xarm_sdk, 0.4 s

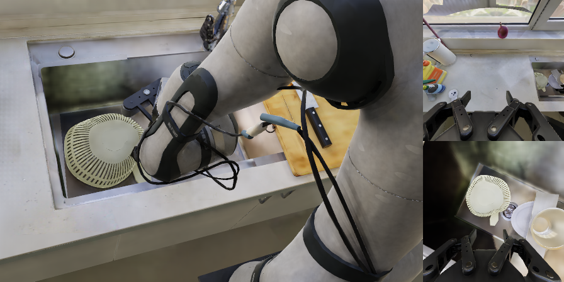R 395 -231 190, 9 8 -99, 45 -89 -3, 73. L 351 404 614, 48 -1 -88, -1 -100 1, 89. Camera 4 -8 1073, 37 -37 -85, -31 -92 26
right.set_servo_cartesian([395.3, -230.6, 190.0, -178.1, -7.0, 26.5])
right.set_gripper_position(692)
left.set_servo_cartesian([351.2, 404.4, 614.1, 179.6, -28.7, -0.2])
left.set_gripper_position(850)

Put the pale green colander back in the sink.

right.set_servo_cartesian([376.3, -232.4, 335.3, -179.5, -7.9, 20.5])
right.set_gripper_position(748)
